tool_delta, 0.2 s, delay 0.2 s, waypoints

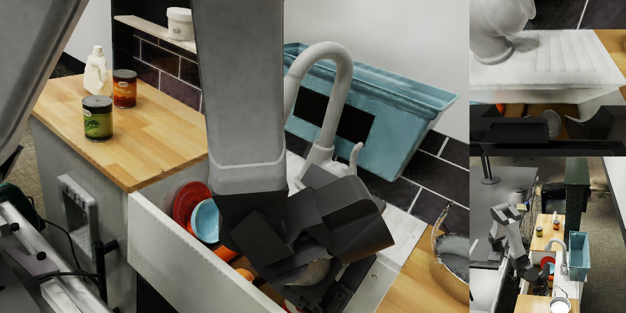R 152 391 314, 50 66 56, 75 1 -67, 70. Camera 442, 8 52 85, 99 -15 0

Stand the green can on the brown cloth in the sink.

R519499472500500500501
